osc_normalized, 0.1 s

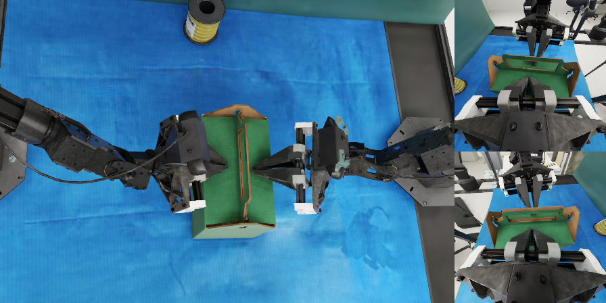R -55 -38 166, 9 88 -47, 100 -10 0, 0. L -48 35 168, 11 -88 -46, -99 -12 -1, 0. Camera -249 189 892, 29 -22 -93, -5 -98 21

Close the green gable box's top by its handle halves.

[0.000, 0.000, 0.000, 0.000, 0.000, 0.000, 1.00, 0.000, -0.003, 0.001, 0.000, 0.000, 0.000, 1.00]
